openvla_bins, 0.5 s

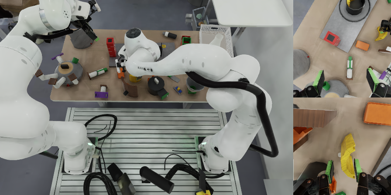R -61 -139 1091, -1 42 91, -35 -85 39, 41. L -277 -331 931, 27 19 94, 56 77 -32, 82. Camera 1009, 2 -42 -91

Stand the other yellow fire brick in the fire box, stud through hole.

128 129 130 128 129 129 0 128 128 128 128 128 128 255
